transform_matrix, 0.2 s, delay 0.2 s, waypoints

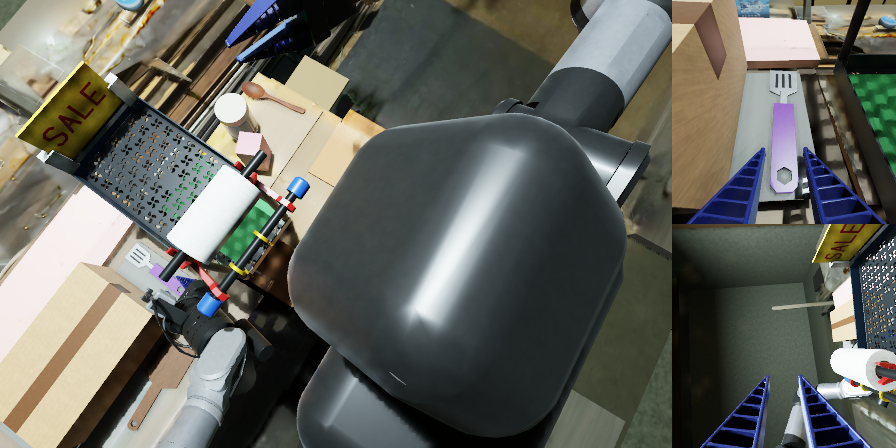R 360 -165 534, 51 85 -13, -10 -9 -99, 31. L 447 194 36, 85 -9 -52, -8 -100 4, 39. Camera 113 25 950, 10 -16 -98, -86 -51 0
right matrix: 0.853 -0.103 0.511 0.360 -0.520 -0.088 0.850 -0.165 -0.042 -0.991 -0.128 0.534; gripper: 0.031
left matrix: 0.521 -0.079 0.850 0.447 -0.003 -0.996 -0.090 0.194 0.853 0.045 -0.519 0.036; gripper: 0.039

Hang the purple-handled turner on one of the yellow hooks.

right matrix: 0.855 -0.106 0.508 0.360 -0.517 -0.087 0.851 -0.164 -0.046 -0.991 -0.129 0.533
left matrix: 0.528 -0.078 0.846 0.450 -0.009 -0.996 -0.086 0.193 0.849 0.038 -0.526 0.028; gripper: 0.041
